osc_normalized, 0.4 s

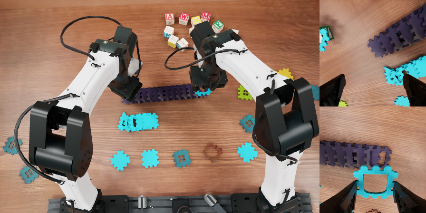R 363 -89 72, -3 7 -100, 12 -99 -7, 52. L 350 173 94, 4 10 -99, -51 -86 -11, 75. Camera 34 33 887, 31 2 -95, -2 -100 -3

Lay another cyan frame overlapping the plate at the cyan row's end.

[-0.217, 0.273, -0.002, 0.068, 0.015, -0.018, -0.01, 0.231, 0.223, -0.006, -0.057, 0.036, -0.439, -0.68]
